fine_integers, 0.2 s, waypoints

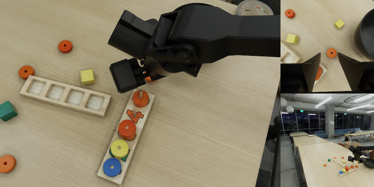R 466 -183 54, 22 -41 -89, -88 -47 0, 47. Camera 456 129 549, 4 -44 -89, -100 -9 -1
46593,-18272,5393,24249,-14625,6000,4731

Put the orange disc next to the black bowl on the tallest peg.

46501,-18511,5094,23585,-15531,5732,4790
